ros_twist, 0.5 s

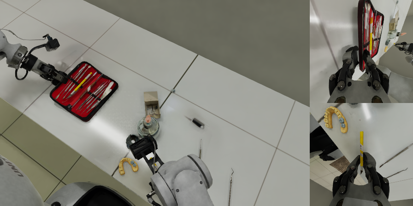R 296 -174 54, 11 23 -97, 90 -43 0, 7. L 395 327 38, 27 -68 -68, -1 -70 71, 13. Camera 190 -217 733, 39 25 -88, 54 -84 0

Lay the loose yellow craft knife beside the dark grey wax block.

right_twist: {linear: {x: 0.007, y: 0.251, z: 0.017}, angular: {x: -0.01, y: 0.01, z: -0.18}}
right_gripper: {position: 0.000}
left_twist: {linear: {x: 0.000, y: 0.000, z: 0.000}, angular: {x: 0.00, y: 0.00, z: 0.00}}
left_gripper: {position: 0.009}
